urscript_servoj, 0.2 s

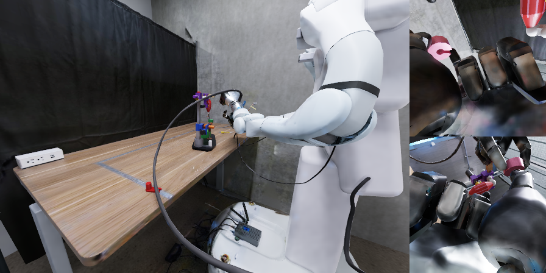R joints -80 -25 -5 -99 59 -7 50, 377 -78 221, -4 69 72, -68 -55 49, 45, tips -27 -134 246, -25 -191 247, -5 -143 145, 21 -137 143, 37 -147 131. L joints 74 41 34 -123 70 0 42, 372 -51 265, 56 -77 -32, 54 5 84, 29, tips -43 147 230, -43 188 229, -20 155 132, 0 156 130, 15 166 116. Camera 20 779 294, 52 -82 -26, -84 -54 0
servoj([-1.3898, -0.4432, -0.0837, -1.7359, 1.0382, -0.1265, 0.8676]) # right
rq_move(133) # right
set_thumb([-0.027, -0.134, 0.246]) # right
set_index([-0.025, -0.191, 0.247]) # right
set_middle([-0.005, -0.143, 0.145]) # right
set_ring([0.021, -0.137, 0.143]) # right
set_little([0.037, -0.147, 0.131]) # right
servoj([1.2958, 0.7121, 0.5860, -2.1408, 1.2201, 0.0085, 0.7268]) # left
rq_move(177) # left
set_thumb([-0.043, 0.147, 0.230]) # left
set_index([-0.043, 0.188, 0.229]) # left
set_middle([-0.020, 0.155, 0.132]) # left
set_ring([0.000, 0.156, 0.130]) # left
set_little([0.015, 0.166, 0.116]) # left

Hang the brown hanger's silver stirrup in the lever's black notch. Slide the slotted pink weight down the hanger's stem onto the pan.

servoj([-1.4159, -0.3820, -0.1040, -1.6937, 1.1119, -0.1389, 0.9135]) # right
rq_move(126) # right
set_index([-0.024, -0.190, 0.246]) # right
set_middle([-0.005, -0.142, 0.145]) # right
set_ring([0.021, -0.138, 0.143]) # right
rq_move(255) # left
